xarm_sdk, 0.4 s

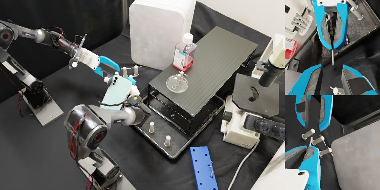R 315 -30 145, 47 80 -36, 66 -5 75, 2. L 308 34 156, 38 -84 -38, -66 4 -75, 30. Camera -108 -562 904, 44 44 -79, 71 -71 0
right.set_servo_cartesian([314.5, -30.4, 144.8, 115.8, -33.5, 134.4])
right.set_gripper_position(13)
left.set_servo_cartesian([307.6, 33.9, 156.5, -116.6, -32.5, -140.8])
left.set_gripper_position(179)

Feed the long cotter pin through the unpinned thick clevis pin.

right.set_servo_cartesian([314.3, -30.2, 145.1, 115.8, -33.7, 134.4])
right.set_gripper_position(0)
left.set_servo_cartesian([310.1, 26.3, 153.4, -116.5, -32.3, -141.0])
left.set_gripper_position(185)
